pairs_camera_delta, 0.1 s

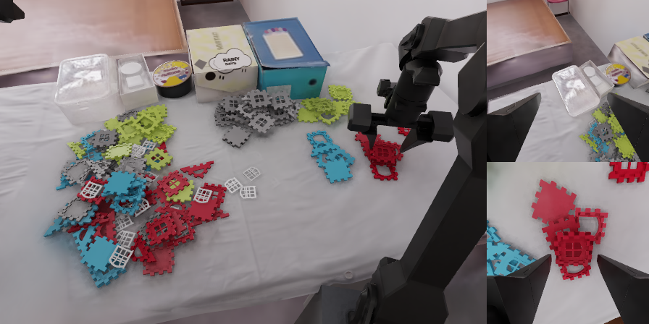R 308 -34 619, 8 62 78, 97 15 -21, 57. L -432 -260 499, 9 -17 98, 99 12 -7, 86. Camera 501, 1 -63 -77

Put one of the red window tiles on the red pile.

R: position x=-28 y=-9 z=-21 rotation rx=+0.3 ry=+0.9 rz=+1.9 grip=+2 | L: position x=+0 y=+0 z=+0
